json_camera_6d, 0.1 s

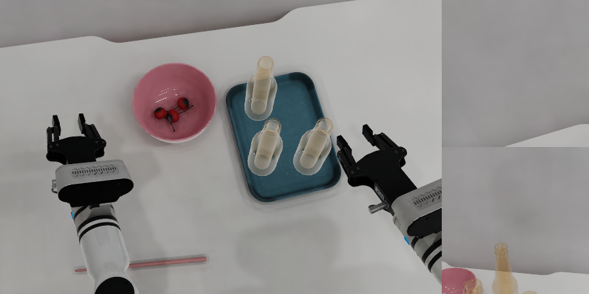R 198 -10 862, -37 -67 64, 92 -38 14, 35. L -243 -37 942, -35 -73 58, 89 -8 44, 34. Camera 1033, 0 -31 -95
{"right": {"position": [0.198, -0.010, 0.862], "rotation": [-0.144, -0.637, -0.757, 0.916, -0.376, 0.141], "gripper": 0.035}, "left": {"position": [-0.243, -0.037, 0.942], "rotation": [0.275, -0.676, -0.683, 0.894, -0.081, 0.441], "gripper": 0.034}}

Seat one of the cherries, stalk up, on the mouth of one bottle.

{"right": {"position": [0.219, -0.021, 0.860], "rotation": [-0.201, -0.605, -0.770, 0.847, -0.503, 0.173], "gripper": 0.034}, "left": {"position": [-0.202, -0.038, 0.943], "rotation": [0.325, -0.778, -0.537, 0.873, 0.028, 0.487], "gripper": 0.033}}
